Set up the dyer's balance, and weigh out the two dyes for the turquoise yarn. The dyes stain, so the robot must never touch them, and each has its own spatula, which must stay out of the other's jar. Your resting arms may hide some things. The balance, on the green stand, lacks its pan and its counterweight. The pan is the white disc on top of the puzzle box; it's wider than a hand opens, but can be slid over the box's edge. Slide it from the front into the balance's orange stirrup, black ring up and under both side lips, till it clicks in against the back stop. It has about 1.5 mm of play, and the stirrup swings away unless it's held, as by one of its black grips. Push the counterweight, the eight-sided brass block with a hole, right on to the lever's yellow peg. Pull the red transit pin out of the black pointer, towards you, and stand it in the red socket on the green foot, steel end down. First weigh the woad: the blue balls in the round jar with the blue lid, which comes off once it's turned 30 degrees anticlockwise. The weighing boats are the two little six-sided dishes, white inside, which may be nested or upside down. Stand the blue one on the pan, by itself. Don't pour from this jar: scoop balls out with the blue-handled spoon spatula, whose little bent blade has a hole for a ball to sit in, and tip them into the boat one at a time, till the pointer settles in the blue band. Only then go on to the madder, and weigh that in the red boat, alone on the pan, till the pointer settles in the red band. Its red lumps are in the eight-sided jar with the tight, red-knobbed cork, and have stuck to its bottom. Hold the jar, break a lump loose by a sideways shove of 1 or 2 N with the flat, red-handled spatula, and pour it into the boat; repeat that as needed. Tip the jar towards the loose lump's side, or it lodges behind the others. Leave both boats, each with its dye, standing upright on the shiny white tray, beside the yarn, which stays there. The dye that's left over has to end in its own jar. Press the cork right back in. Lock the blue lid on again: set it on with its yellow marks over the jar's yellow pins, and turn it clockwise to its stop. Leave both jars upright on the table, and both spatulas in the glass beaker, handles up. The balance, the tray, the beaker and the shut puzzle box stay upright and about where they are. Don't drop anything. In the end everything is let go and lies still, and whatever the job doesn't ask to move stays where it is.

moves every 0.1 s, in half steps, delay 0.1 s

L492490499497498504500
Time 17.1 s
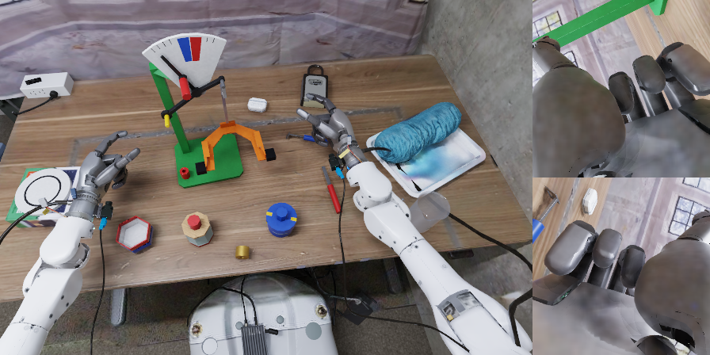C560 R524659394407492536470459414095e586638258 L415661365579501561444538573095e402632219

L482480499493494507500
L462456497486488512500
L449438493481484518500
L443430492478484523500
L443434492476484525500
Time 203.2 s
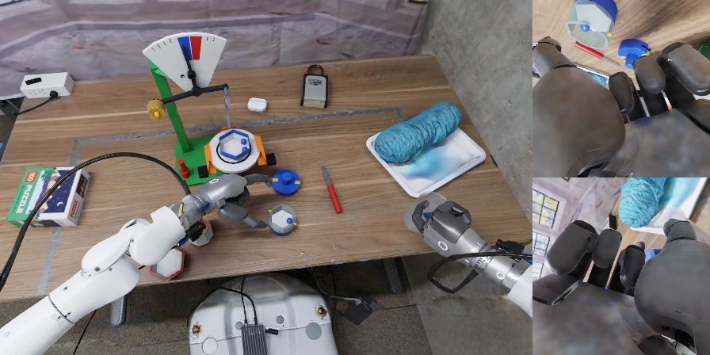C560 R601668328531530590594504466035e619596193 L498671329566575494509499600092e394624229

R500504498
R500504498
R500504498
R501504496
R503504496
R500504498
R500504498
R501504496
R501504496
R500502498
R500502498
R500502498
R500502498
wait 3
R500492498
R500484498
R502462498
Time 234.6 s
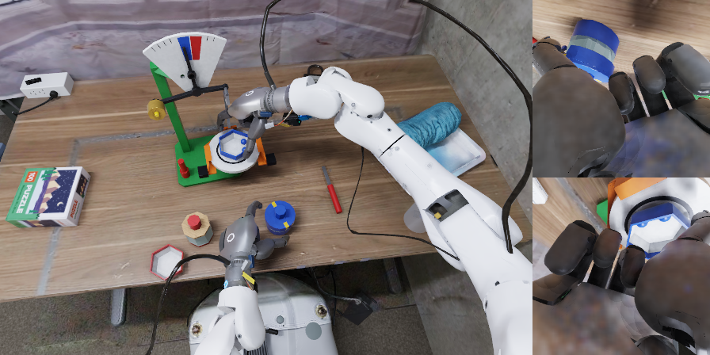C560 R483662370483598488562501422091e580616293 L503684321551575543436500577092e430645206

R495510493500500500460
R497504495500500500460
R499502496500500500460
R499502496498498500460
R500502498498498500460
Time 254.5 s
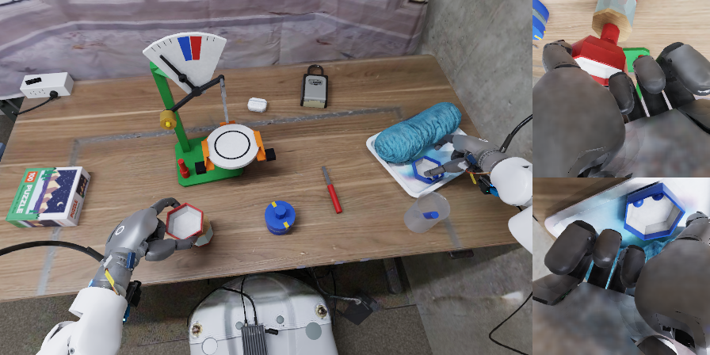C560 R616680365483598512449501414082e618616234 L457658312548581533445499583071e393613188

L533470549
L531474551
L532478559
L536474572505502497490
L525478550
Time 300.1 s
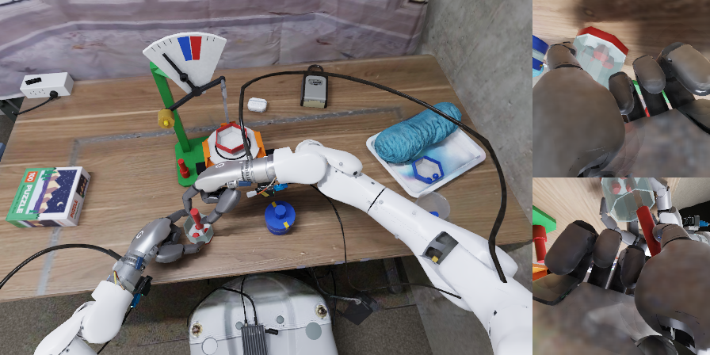C560 R462668320461577449580501440012e582627281 L456690319569567527464500593059e399624193

R498496500
R497480495
R497466495
R496448499
R497440504
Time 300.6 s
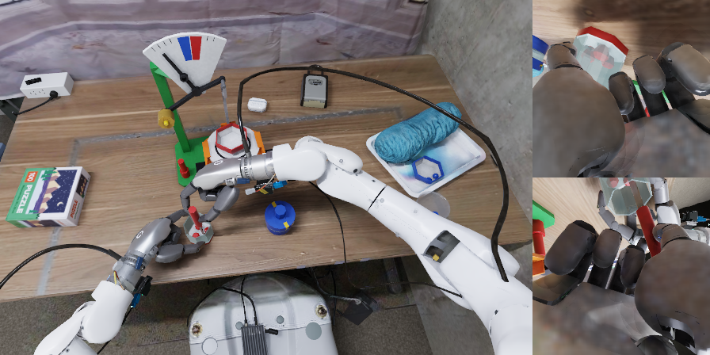C560 R461664319462577449580500440012e583626281 L456690319569567527464500593059e399624193

R501428506
R507422507
R520410503
R530400500
R548402501
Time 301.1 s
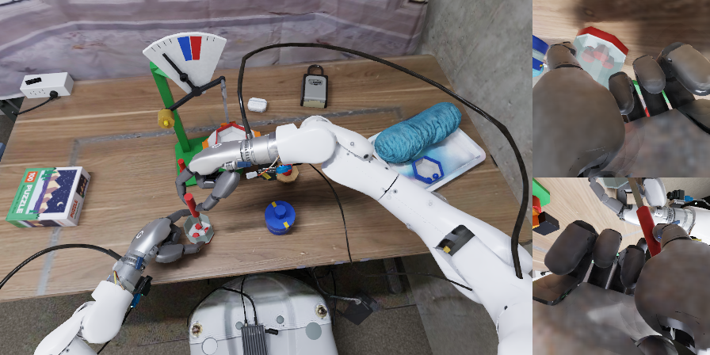C560 R464646319462577448580500440012e587623282 L456690319569567527464500593059e399624193

R561410499
R573448498
R576482495
R572504492
R562524493
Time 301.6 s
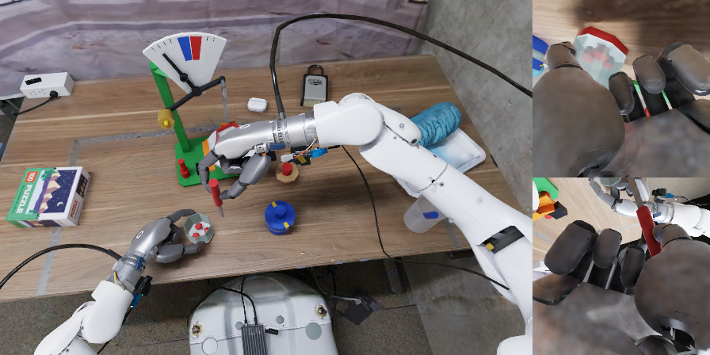C560 R479633318461577449580501440012e599617279 L456690319569567527464500593059e399624193

R553542494
R543548494
R535548497
R524542499
R520540501
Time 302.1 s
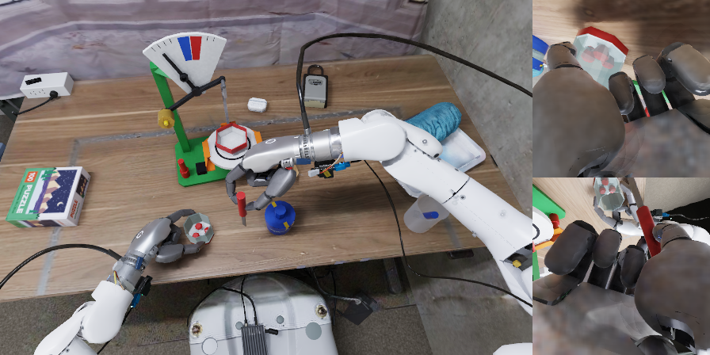C560 R490642316461577449580501441012e605616273 L456690319569567527464500593059e399624193

R516532500
R514526498
R510522497
R508518499
R508516499
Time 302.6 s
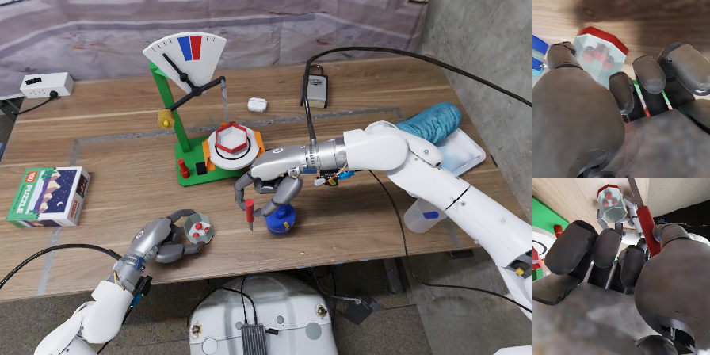C560 R493648316461577450580501440012e606617271 L456690319569567527464500593059e399624193

R508514499
R508516499
R508514501
R504510501
R502504500
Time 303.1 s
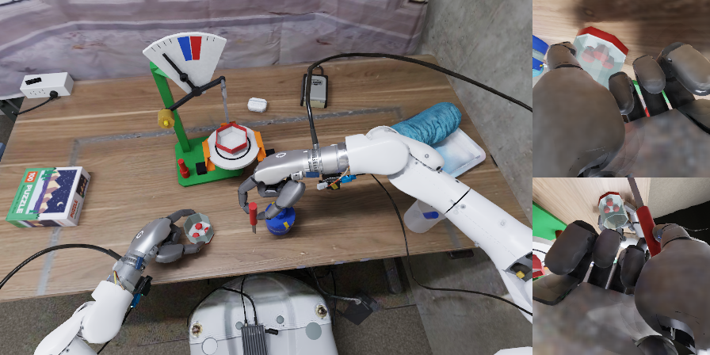C560 R494652316461577449580501440012e606617270 L456690319569567527464500593059e399624193

hold
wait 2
L500484500
L500470500
L509432493505498507490
L516406486512498512490
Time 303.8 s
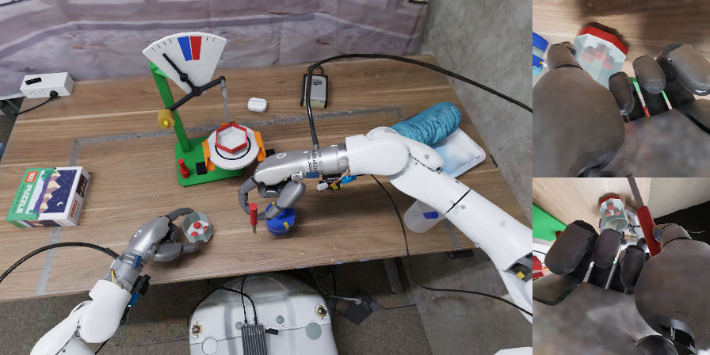C560 R494652315461577449580501440012e606618270 L455687319568568528463500593059e398622192

L529386480520496517490
L531386478521494521490
L534394491521494523490
L531404507523494525490
L530416531525492526490
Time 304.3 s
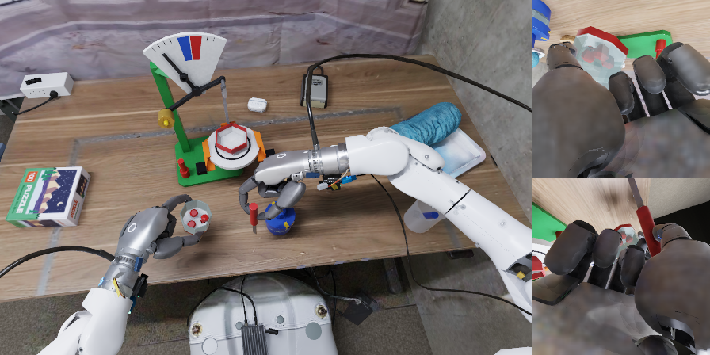C560 R494652316461577449580501440012e606618270 L459663317551575542460477589059e396616185

L534426545525494524490
L532432557525494524490
L529436563525494526490
L527450568523494522490
L524462572521496519490
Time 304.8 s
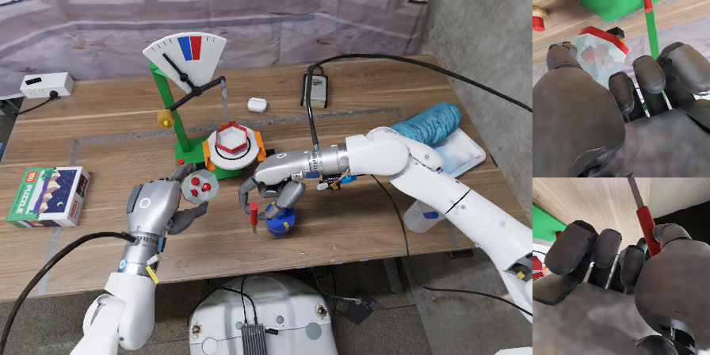C560 R494652316461577449580501440012e606618270 L463648329528574561463450578059e399625195

L519480553514498514490
L514488557512498512490
L510494568514496514490
L506494568514496514490
L506494568514498518490
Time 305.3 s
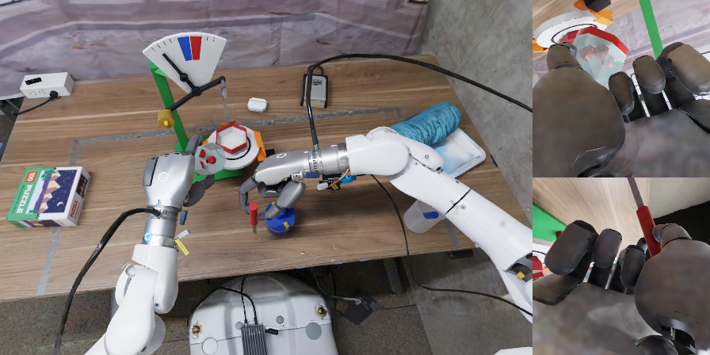C560 R494652316461577449580501440012e606618270 L466645344515569571468435569059e405634209

L506496574517498523490
L506496555514498516490
L507496550516498518490
L507494551519500525490
L506496553520500531490
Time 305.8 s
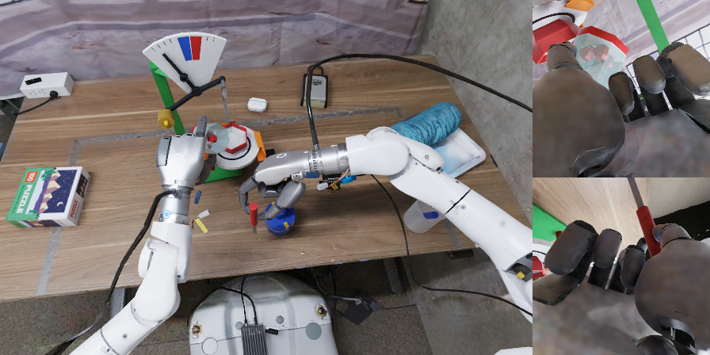C560 R494652316461577449580501440012e606618270 L466645358502560580479422559059e410638221

L505494547521502533490
L506496543521502533490
L506498541521500533490
L507496535521500533490
L508496531521502533490
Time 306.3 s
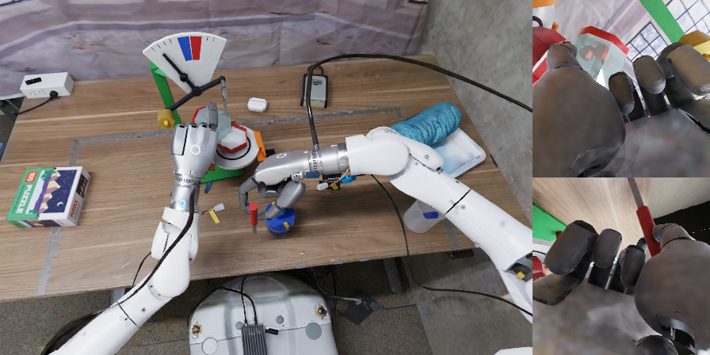C560 R494652316461577449580501440012e606618270 L467644369486543589504410543059e414638231

L507496523521502533490
L510494518521500533490
L511494510520500529490
L511494506520502529490
L510494501518500527490
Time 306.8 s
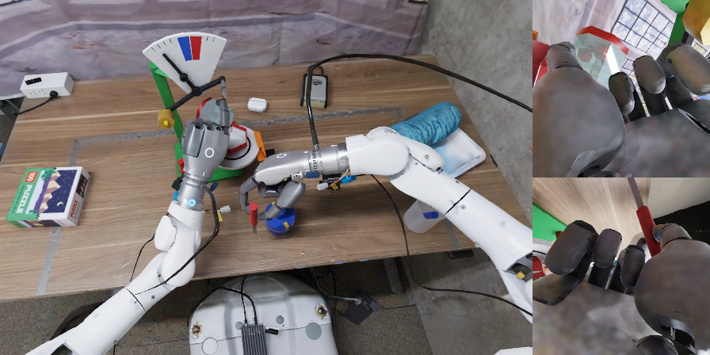C560 R494652316461577449580501440012e606618270 L468644373478520595531408526059e416638238

L508494499515500524490
L510494497515500522490
L510492497515500522490
L511494495515500522490
L511494495515502522490
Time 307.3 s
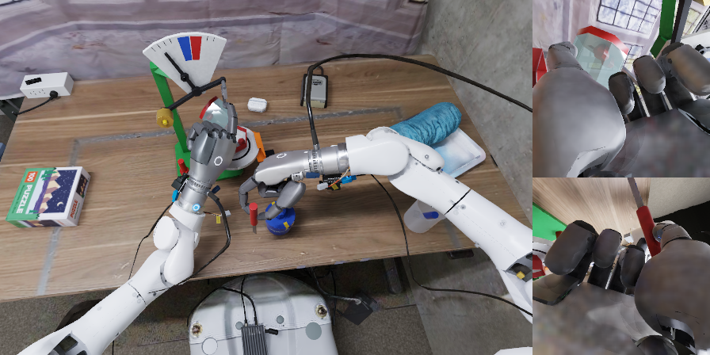C560 R494652316461577449580501440012e606618270 L471643372475501597550415514059e418638241

L508496497512500518490
L506496499508500513490
L504496501503500507490
hold
L502496500e507504497
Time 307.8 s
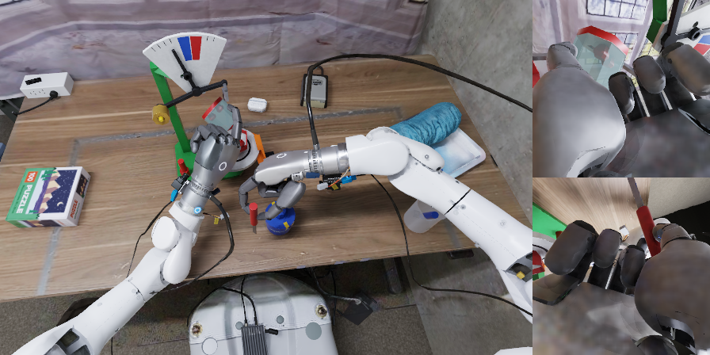C560 R494652316461577449580501440012e606618270 L472642371476492597560420508059e418637243

L504496501e507504497
hold
hold
hold
hold
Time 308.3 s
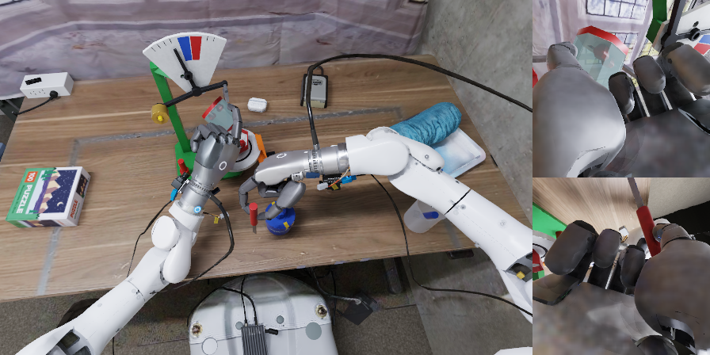C560 R494652316461577449580501440012e606618270 L472642371476491597560421508059e419638243

L500498498501500496490
L496498499492500485490
L490502503484500473490
L488500500480502469490
L490500499481500467490
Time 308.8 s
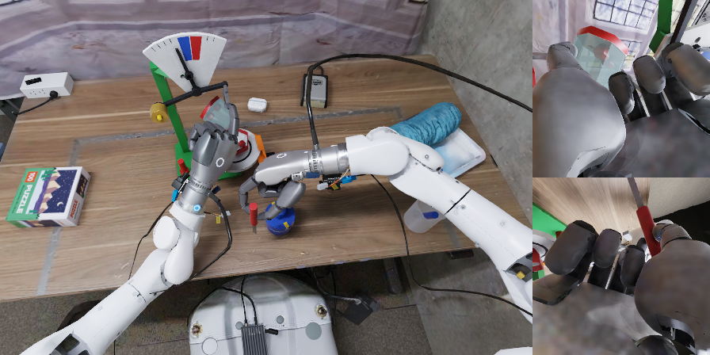C560 R494652316461577449580501440012e606618270 L471642372476502597549414514059e418638241

L490500499481500467490
L492502499479500467490
L491502495479500467490
L493500491481502467490
L494502483481502467490
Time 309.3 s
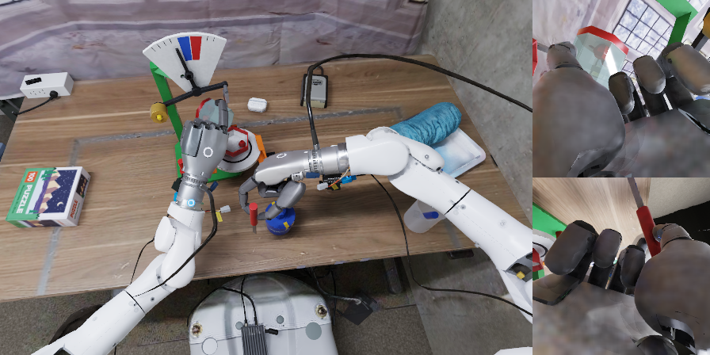C560 R494652316461577449580501440012e606618270 L468643372480527594522408532059e416639236

L493500477481500467490
L497498467479500467490
L499498464479500467490
L502498460481500467490
L502500460481500467490
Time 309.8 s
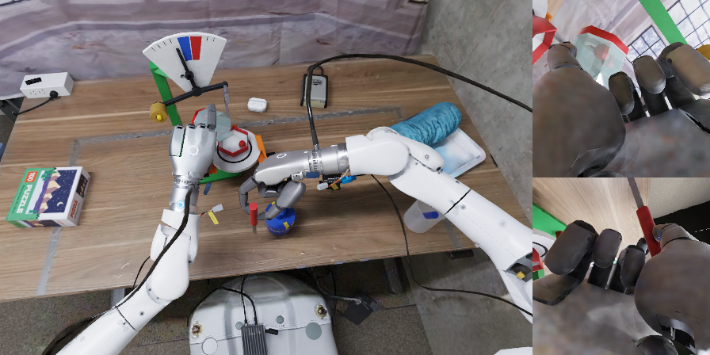C560 R494652316461577449580501440012e606618270 L467644365491549587495413549059e413638228

L502496458478502469490
L500490456478502469490
L503470454480504469490
L505458452478506469490
L505454450478508471490
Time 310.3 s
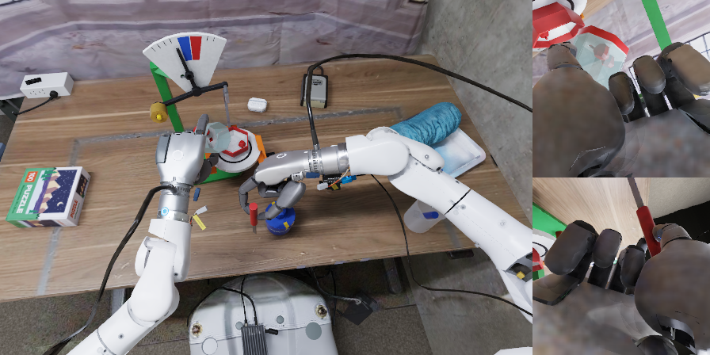C560 R494652316461577449580501440012e606618270 L467642355510566575473430566059e409637219

L505458448478510471490
L503490448478510473490
L503514450478510473490
L501542450478510473490
L499548449478508473490
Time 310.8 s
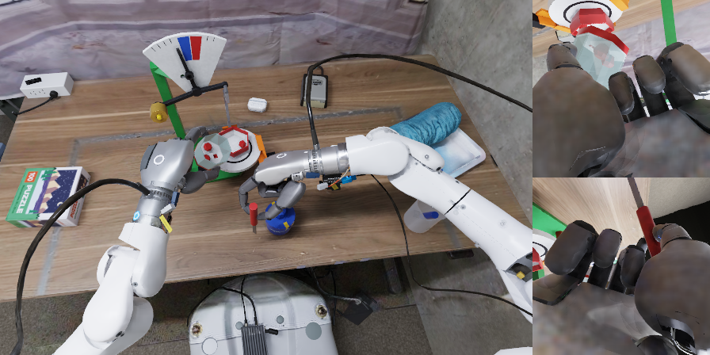C560 R494652316461577449580501440012e606618270 L469641343535574557464454581059e403632210

L496532469486504486490
L498534473488504488490
L505548466484506482490
L498548471486504486490
L495552475488504488490
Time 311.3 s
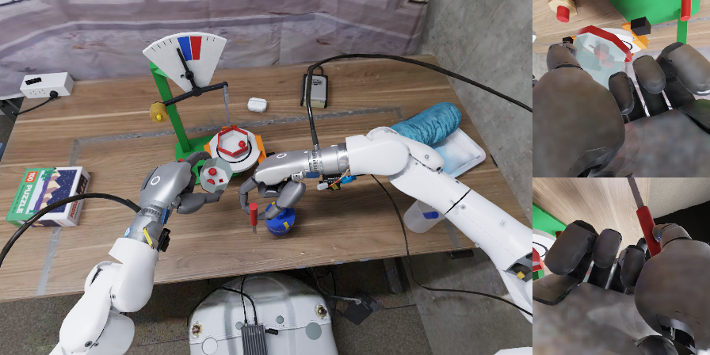C560 R494652316461577449580501440012e606618270 L470651334550574544462473589059e402629201

L500558474488506484490
L499558476488504486490
L497562477488502488490
L501564478490504488490
L499570476490504488490
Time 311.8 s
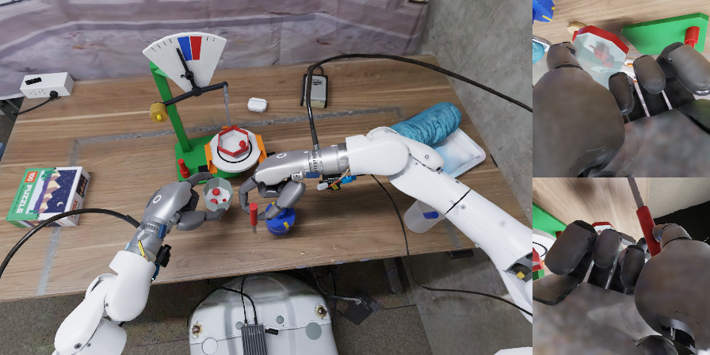C560 R494652316461577449580501440012e606618270 L471664329561571535463486592059e403628196

L499572478490504488490
L501570480490504488490
L503560482489504490490
L504546488493502493490
L503536494
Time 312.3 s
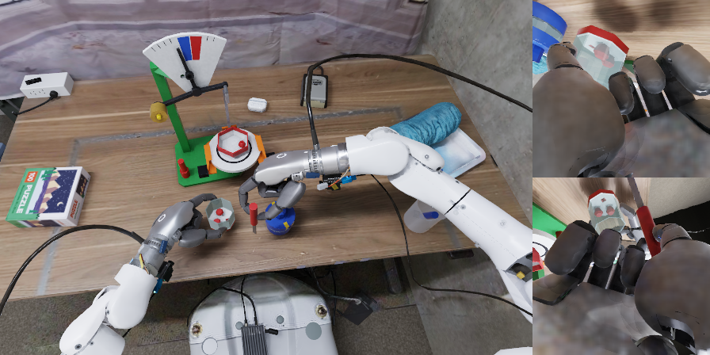C560 R494652316461577449580501440012e606618270 L470680324568568527465497594059e404629195

L503532494498502498490
L503524496498502498490
L502518498
L504514501
L504514501
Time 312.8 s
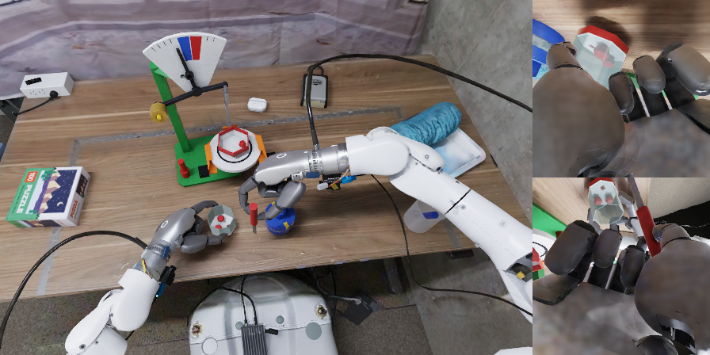C560 R494652316461577449580501440012e606618270 L470686323569568526466500594059e405630195

L504514501
L504508501
L504506501
L504508501
L502506500
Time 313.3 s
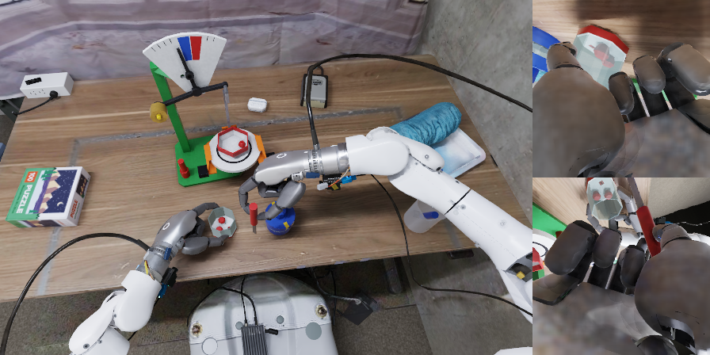C560 R494652316461577449580501440012e606618270 L470689323569567526466500594059e406631196

hold
hold
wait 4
R489484505500502500491
R480470509500506500491
R457450518502512500491
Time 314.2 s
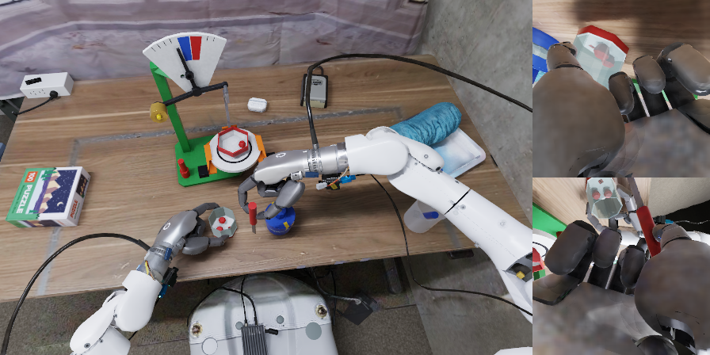C560 R493651316461577449579500439012e606618270 L471689323569567526466499594059e406631196

R440442526502518500491
R429462528502520500491
R430488526502520500491
R441504520500516500491
R454514512500512500491
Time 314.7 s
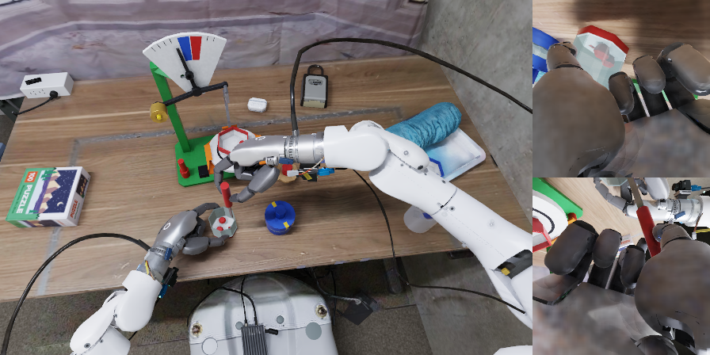C560 R480644323454577457568500427012e603620272 L471689323569567526466499594059e406631196

R466522511502510500491
R473524506502506500491
R477522503500504500491
R481520503498504500491
R488514502
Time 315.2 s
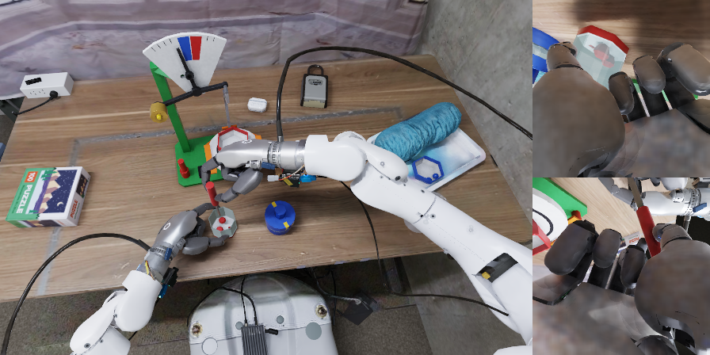C560 R472649326451578461563501422012e598624272 L471689323569567526466499594059e406631196

R490512503500502500491
R490512503500504500491
R490512503
R490514501
R490510503500502500491
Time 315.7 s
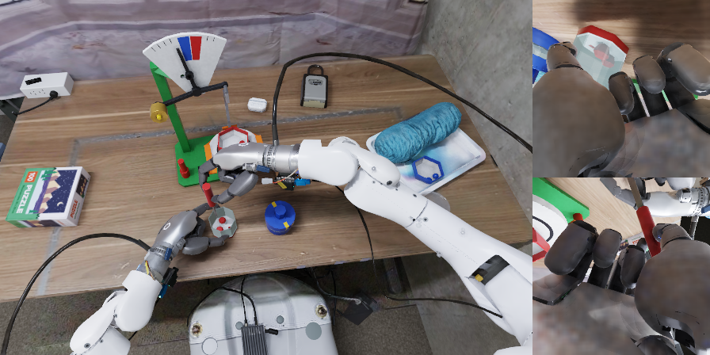C560 R470652326450578462561500421012e597625272 L471689323569567526466499594059e406631196

R494506501
R496500499
R496498497
R496498497
R496498497
hold
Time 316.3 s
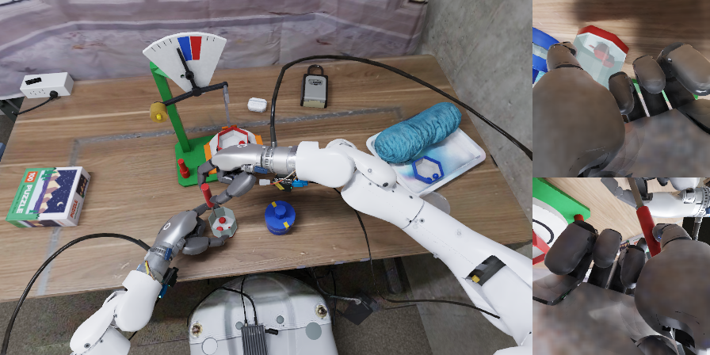C560 R469653327450578462560500420012e596626272 L471689323569567526466499594059e406631196

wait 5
R500506500
R500512500
R500526502
R502538502
R502544500
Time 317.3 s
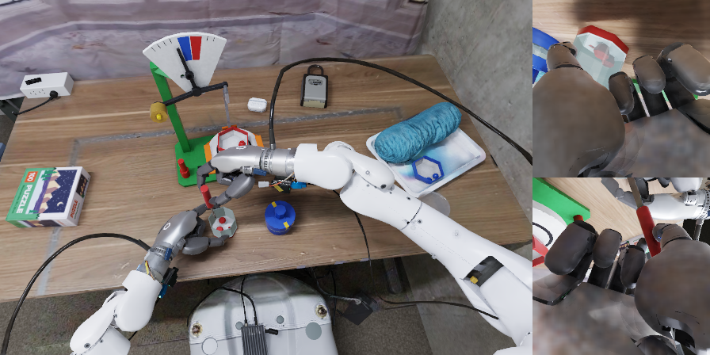C560 R469656327449578463560501420012e595626271 L471689323569567526466499594059e406631196

R500544500500502500491
R500536500
R500532498
R502526500
R502524500
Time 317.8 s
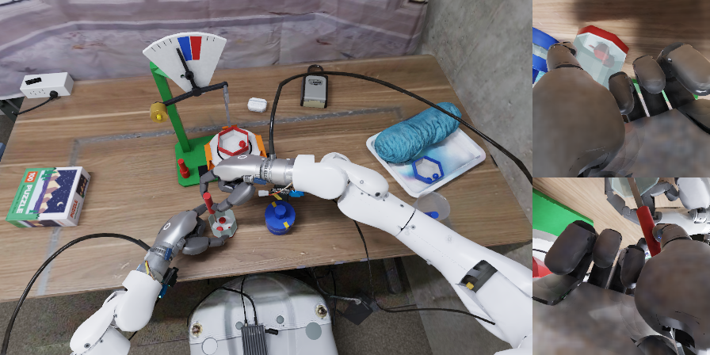C560 R469664327449578463560501420012e594628270 L471689323569567526466499594059e406631196

R502522500
R502520500
R506512503
R509506505
R513502510
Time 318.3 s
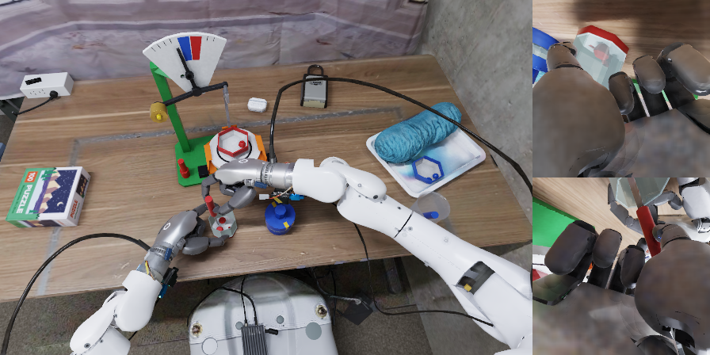C560 R469668327449578463560501420012e594629270 L471689323569567526466499594059e406631196

R514502512
R514502514
R514500512
R514500512
R510500512
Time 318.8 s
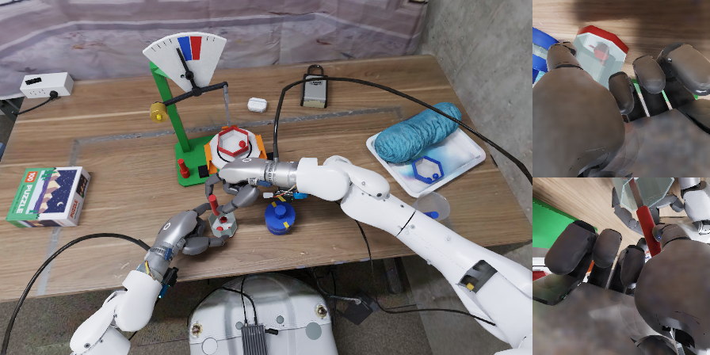C560 R471668328449578463560501420012e594628270 L471689323569567526466499594059e406631196

R501492504
R496484499
R496462497
R502446498
R506438501
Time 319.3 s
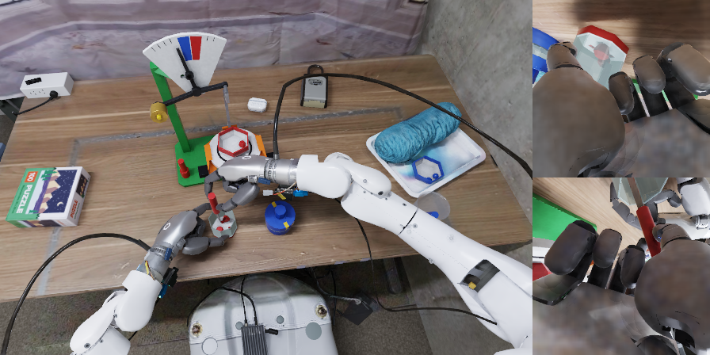C560 R471664328449578462560500420012e595627270 L471689323569567526466499594059e406631196

R508436501
R525430506
R541424510
R566424518
R582426520
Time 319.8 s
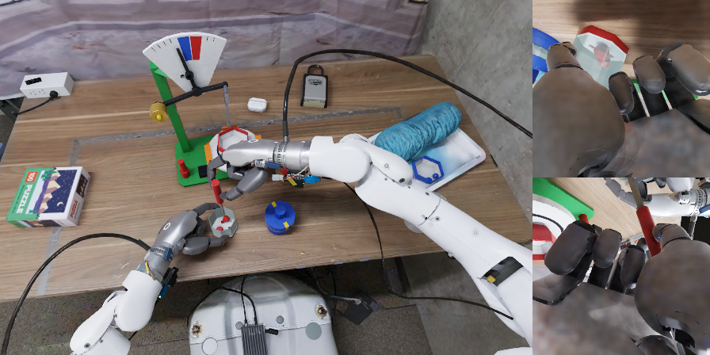C560 R477648328449577462560500420012e601622270 L471689323569567526466499594059e406631196

R586448520
R580468518
R577480515
R551490513
R551496513
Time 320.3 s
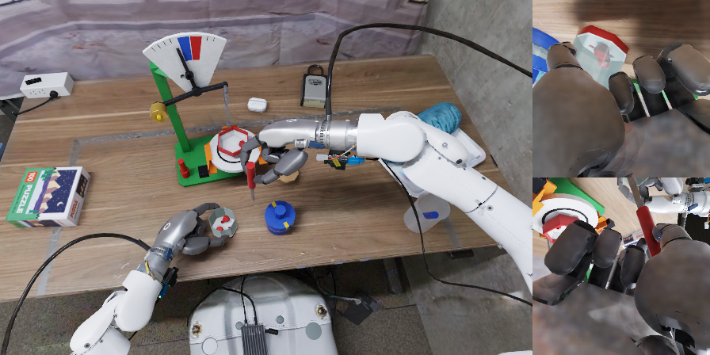C560 R495637331449578463560501420012e612613267 L471689323569567526466499594059e406631196

R563498511
R576500519
R568508518
R555516512
R543520508
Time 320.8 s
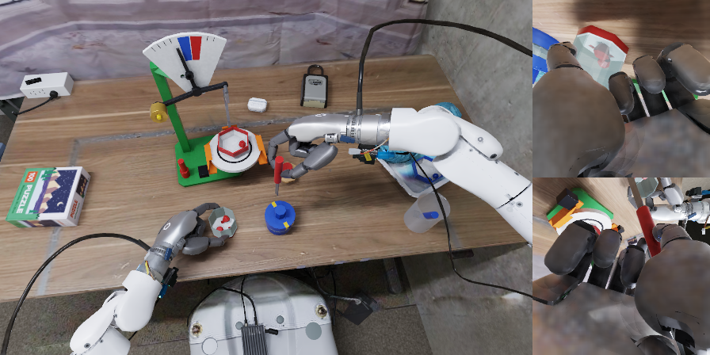C560 R508638333449578463560501420012e616608263 L471689323569567526466499594059e406631196

R535516507
R529512506
R523508507
R520506505
R518506505
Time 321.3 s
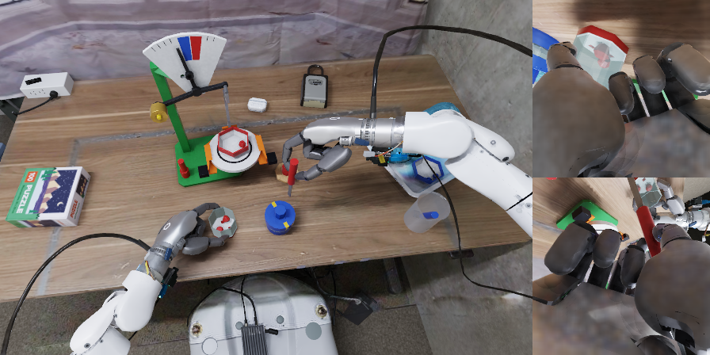C560 R515641334449578463560501420012e618607262 L471689323569567526466499594059e406631196

R518508505
R518508505
R518506505
R512504504
R506502503
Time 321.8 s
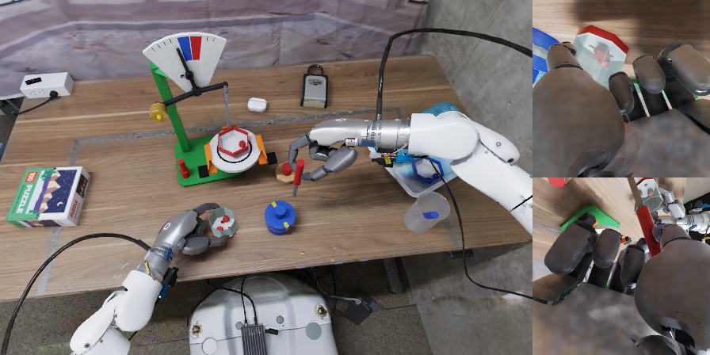C560 R518642335449578463560501420012e618607261 L471689323569567526466499594059e406631196

R504500503
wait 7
L500484500
L500470500
L498434514505500507490
L496406528510500516490
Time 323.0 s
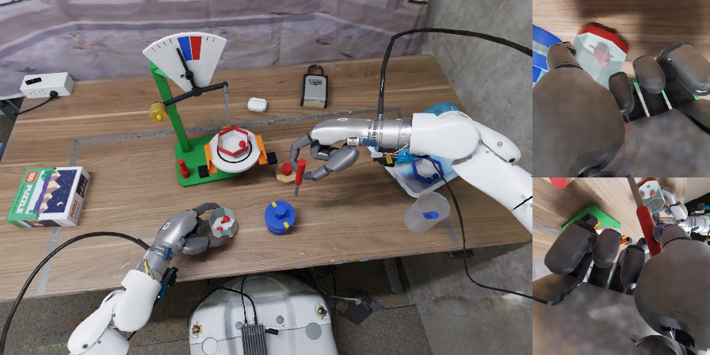C560 R519642335449578463560501420012e618607261 L471687323569568525466500594059e405630196

L496386544517500525490
L495382550520500529490
L496390554522500531490
L498400556521500533490
L502414555519502533490
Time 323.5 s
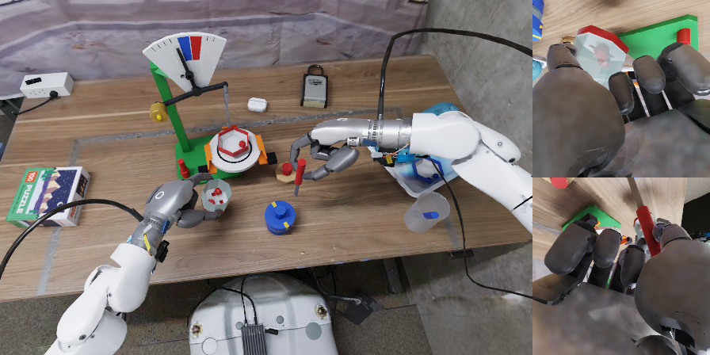C560 R519642335449578463560501420012e618607261 L468665333549580534468481593059e401628201

L502420557519502533490
L502428557521502533490
L502434555521502533490
L502450555519502533490
L500462555519502533490
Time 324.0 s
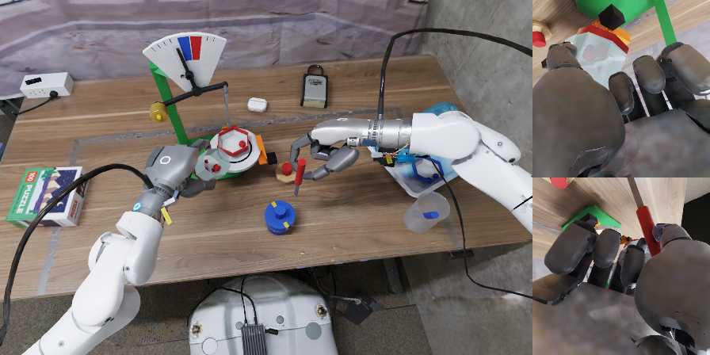C560 R519642335449578463560501420012e618607261 L467651345523586546479458588059e399629216

L500480555519502535490
L503488553519502535490
L505492549517502535490
L507492548517500535490
L510490546517500535490
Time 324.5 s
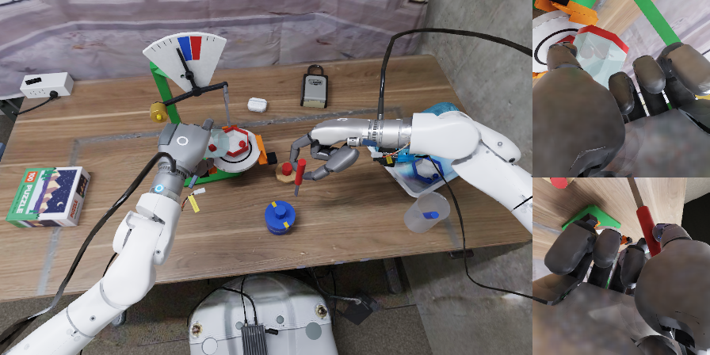C560 R519642335449578463560501420012e618607261 L466648357496580559496441580059e401630228

L512492544518502533490
L512494544517502535490
L510494544517502535490
L513494536517502535490
L512492532517500535490
